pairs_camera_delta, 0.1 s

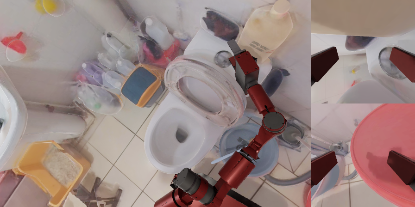R 875 604 960, 50 -63 59, 68 71 17, 92. L 283 -190 713, -24 -85 47, 37 37 85, 92. Camera 1466, -23 -11 -97

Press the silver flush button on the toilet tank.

R: rotation rx=+0.1 ry=+0.0 rz=+0.0 | L: position x=+1 y=+0 z=+5 rotation rx=+0.3 ry=-0.6 rz=+0.3 grip=+1
